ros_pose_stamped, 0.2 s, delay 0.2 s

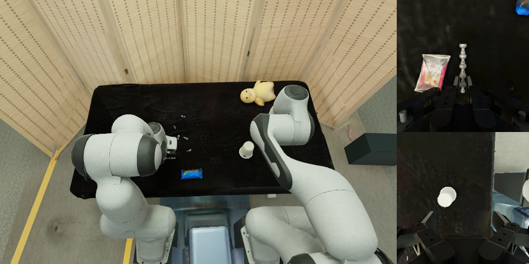R 334 -247 312, 0 -1 -100, -100 -2 0, 85. L 363 238 24, 0 0 -100, -100 -2 0, 10. Camera -91 36 1181, 47 1 -88, 1 -100 -1
right_pose: {position: {x: 0.3336, y: -0.2472, z: 0.3116}, orientation: {x: 0.713, y: -0.701, z: 0.004, w: 0.001}}
right_gripper: {position: 0.0849}
left_pose: {position: {x: 0.3627, y: 0.2380, z: 0.0236}, orientation: {x: 0.715, y: -0.699, z: 0.000, w: 0.001}}
left_gripper: {position: 0.0101}

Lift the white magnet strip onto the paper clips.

left_pose: {position: {x: 0.3681, y: 0.2203, z: 0.0516}, orientation: {x: 0.766, y: -0.643, z: 0.000, w: 0.001}}
left_gripper: {position: 0.0000}
